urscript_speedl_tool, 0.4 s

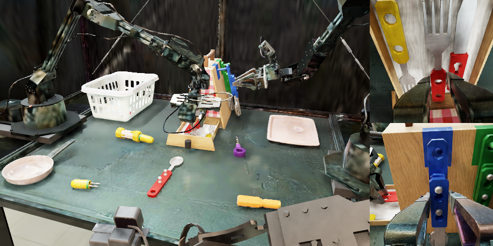R 177 286 1006, -94 22 26, 27 1 96, 21. L 40 393 903, 3 97 24, -97 -3 25, 19. Camera 432, 0 40 92, 100 0 0

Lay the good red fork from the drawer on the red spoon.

speedl(in_tool([0.000, -0.002, 0.000, 0.00, 0.00, 0.01]), a=5) # right
rq_move(255) # right
speedl(in_tool([0.063, 0.008, -0.075, -0.08, 0.14, -0.32]), a=5) # left
rq_move(255) # left
